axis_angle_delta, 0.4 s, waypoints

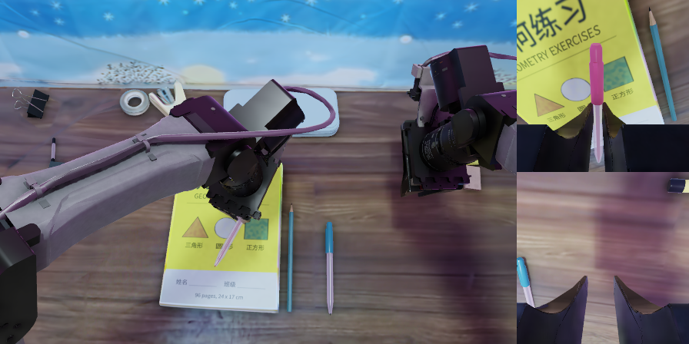R 326 -223 76, 24 12 -96, 11 -99 -9, 25. L 273 36 67, 16 -14 -98, -39 -92 7, 8. Camera 38 -1 725, 42 2 -91, 6 -100 0

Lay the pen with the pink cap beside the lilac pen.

right position: -0.2 -0.8 0.0; rotation: -0.57 -0.16 -0.80 1.9
left position: 0.4 -0.6 1.0; rotation: -0.14 -0.95 0.29 1.8; gripper: 0.0
